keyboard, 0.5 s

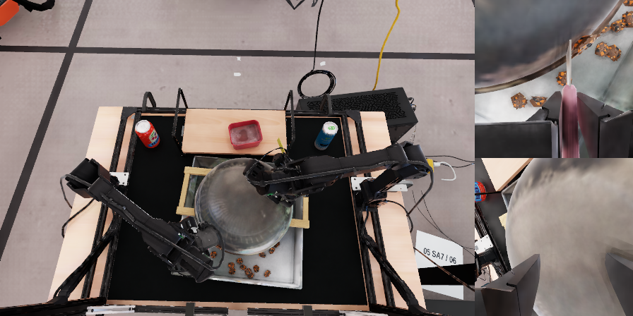R 53 820 276, -50 82 28, 73 57 -37, 50. L -105 913 99, 33 94 7, 40 -8 -91, 9. Camera 1026, -1 91 41, 100 1 0

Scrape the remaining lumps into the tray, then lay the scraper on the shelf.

R> d1 r1 L> a8 r23 s4 k1 l1 x9
